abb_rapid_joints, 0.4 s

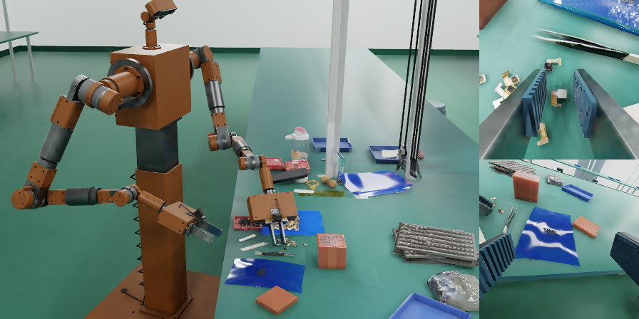R joints 69 -71 -85 -119 12 29 -9, 385 -379 116, 93 1 -36, 12 -95 28, 88. L joints -113 -115 143 -60 -3 49 -3, 536 -178 22, 39 -56 -73, -82 -57 0, 23. Camera 943 -1679 875, -32 88 -34, 94 34 0
T_ROB_R: MoveAbsJ [69.2,-70.7,-84.9,-119.1,12.4,29.5,-9.1], vmax, fine, tool0;
T_ROB_R: g_MoveTo 88.0;
T_ROB_L: MoveAbsJ [-113.1,-114.8,143.1,-59.5,-3.2,49.5,-2.8], vmax, fine, tool0;
T_ROB_L: g_MoveTo 22.6;

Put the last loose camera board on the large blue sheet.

T_ROB_L: MoveAbsJ [-113.0,-108.9,144.0,-73.1,-9.6,59.0,2.4], vmax, fine, tool0;
